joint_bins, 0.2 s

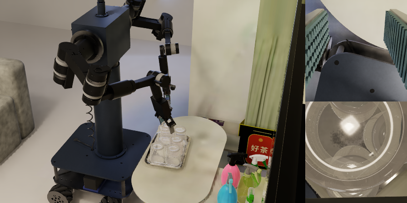R joints -17 54 -99 72 66 11, 436 -111 179, 17 23 -96, 80 -60 -1, 69. L joints 22 52 -108 118 -82 92, 349 193 134, 12 3 -99, 27 -96 0, 40. Torso joints 11. Base. Camera 931 -1839 1408, -27 82 -51, 95 32 0

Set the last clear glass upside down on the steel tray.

121 141 117 110 134 155 196 128 128 128 128 128 128 121 128 128 128 128
